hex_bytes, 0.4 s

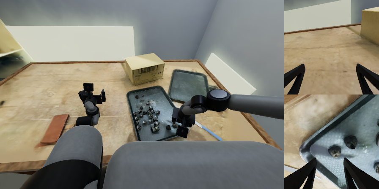R 202 488 246, 1 100 0, -93 1 37, 46. L -296 419 437, -15 12 98, 98 15 13, 89. Base. Camera 550, 0 72 69, 100 0 0

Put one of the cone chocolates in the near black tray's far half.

79E83D8397E77D58FD7BC800800800800800800026800800800
